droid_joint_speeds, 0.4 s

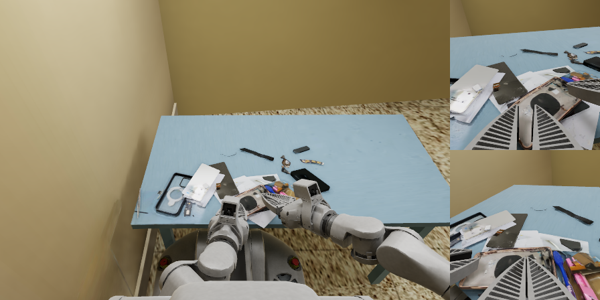R joints -111 -66 -3 -134 65 -23 -7, 474 -108 47, 68 54 -49, 55 -82 -15, 0. L joints 106 8 39 -145 -17 62 43, 438 -13 49, 82 -15 -55, -19 -98 -2, 20. Camera -58 16 795, 70 0 -71, 0 -100 0

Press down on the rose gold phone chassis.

[0.16, 0.07, -0.17, 0.05, -0.06, -0.03, -0.01, 1.00, -0.07, -0.09, -0.05, 0.06, -0.03, 0.10, -0.02, 0.83]
